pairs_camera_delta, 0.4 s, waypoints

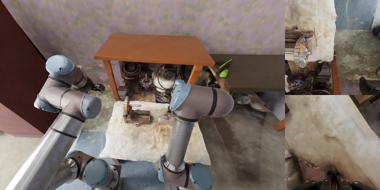R 262 151 1081, -12 81 57, 57 -41 71, 10. L -289 -22 687, 0 26 97, -100 -1 1, 88. Camera 895, -1 -70 -71

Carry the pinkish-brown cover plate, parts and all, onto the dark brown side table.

R: position x=-14 y=+3 z=-4 rotation rx=-0.1 ry=-3.6 rz=-3.7 grip=-1
